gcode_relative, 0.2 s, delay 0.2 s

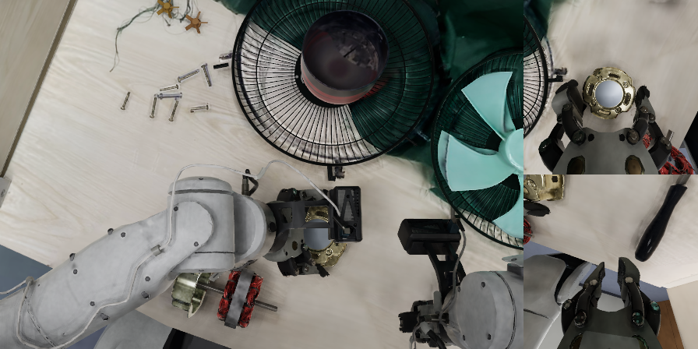R 241 -210 77, -15 13 -98, 33 -93 -18, 22. L 316 -56 26, 21 -59 -78, -94 -35 1, 93. Camera 236 4 926, 15 5 -99, 32 -95 0

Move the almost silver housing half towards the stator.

T1 G91 G1 X0.0 Y0.0 Z0.0 A0.0 B0.0 C0.0 S23.4
T2 G91 G1 X0.8 Y-1.0 Z-1.6 A-0.2 B-0.1 C0.0 S51.6
